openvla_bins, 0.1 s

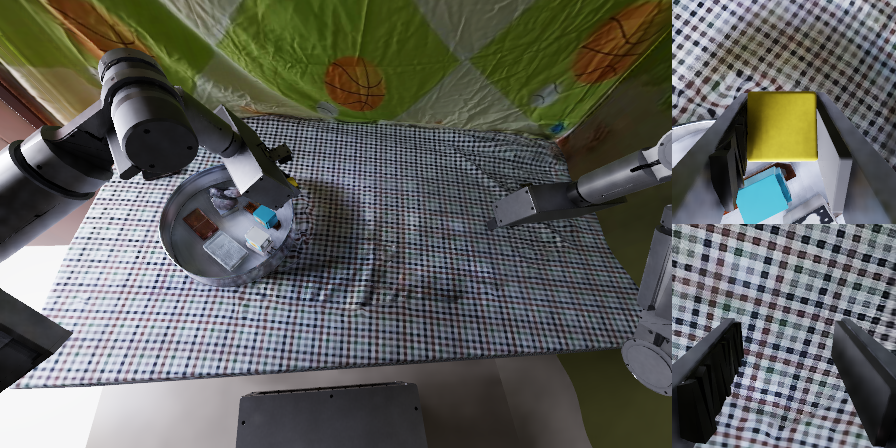R 357 -1 577, -11 27 96, 98 -11 14, 44. L -92 -76 543, 38 23 90, 52 75 -41, 27. Camera 580, 7 -46 -88

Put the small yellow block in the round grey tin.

128 128 128 128 128 128 113 113 134 134 128 130 131 61
